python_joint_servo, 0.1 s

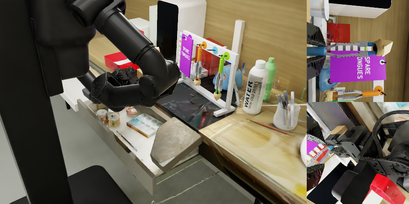R joints -33 -51 119 -124 120 59 44, 269 -32 129, 79 50 -35, -12 69 71, 41. L joints -12 10 -68 -49 -3 -54 64, 408 6 81, 97 -12 23, -12 -99 1, 18. Camera -380 -1075 737, 49 70 -52, 81 -58 -1
right.servo_j([-0.574, -0.888, 2.074, -2.161, 2.095, 1.027, 0.764])
right.gripper.move(0.041)
left.servo_j([-0.208, 0.170, -1.189, -0.849, -0.046, -0.945, 1.118])
left.gripper.move(0.018)

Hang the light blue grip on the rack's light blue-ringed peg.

right.servo_j([-0.502, -0.905, 2.085, -2.186, 1.919, 1.105, 0.566])
right.gripper.move(0.035)
left.servo_j([-0.218, 0.184, -1.211, -0.867, -0.036, -0.937, 1.127])
left.gripper.move(0.000)
